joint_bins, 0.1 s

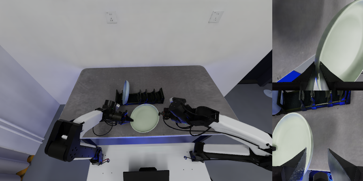R joints 60 58 60 -55 20 57, 188 -110 219, 56 30 -77, 2 -94 -35, 30. L joints -16 79 34 -19 55 -31, 204 92 101, -1 -86 -52, 4 -52 85, 5. Camera -114 59 799, 64 -1 -77, -3 -100 -2

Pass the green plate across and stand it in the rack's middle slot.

128 128 128 128 128 128 95 126 128 127 134 128 125 0
